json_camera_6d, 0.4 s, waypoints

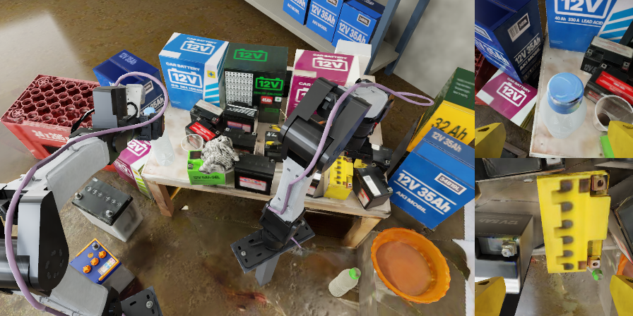R 291 7 851, -1 56 83, 97 21 -14, 77. L -253 -101 809, 5 -30 95, 100 5 -4, 75. Camera 850, 0 -57 -82
{"right": {"position": [0.291, 0.007, 0.851], "rotation": [0.252, -0.799, 0.546, 0.968, 0.211, -0.138], "gripper": 0.077}, "left": {"position": [-0.253, -0.101, 0.809], "rotation": [0.034, -0.952, -0.304, 0.998, 0.047, -0.037], "gripper": 0.075}}

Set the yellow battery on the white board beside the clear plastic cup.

{"right": {"position": [0.297, 0.024, 0.866], "rotation": [0.252, -0.782, 0.569, 0.967, 0.221, -0.125], "gripper": 0.078}, "left": {"position": [-0.253, -0.102, 0.808], "rotation": [0.032, -0.949, -0.313, 0.998, 0.046, -0.038], "gripper": 0.075}}
